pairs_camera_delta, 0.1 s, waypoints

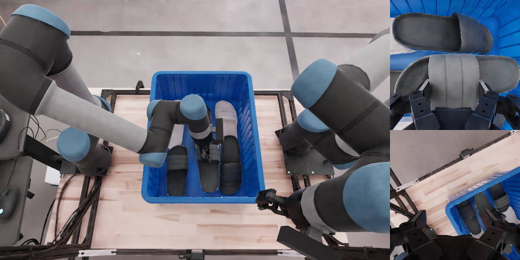R 191 190 527, -11 40 91, -89 -44 9, 85. L 50 89 938, 20 57 80, -4 82 -57, 66. Camera 1049, 0 -41 -91

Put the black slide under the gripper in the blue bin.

R: position x=+0 y=+0 z=+0 rotation rx=+0.1 ry=+0.1 rz=-0.6 grip=+1 | L: position x=-22 y=+37 z=+51 rotation rx=+1.4 ry=-3.0 rz=+3.0 grip=-24
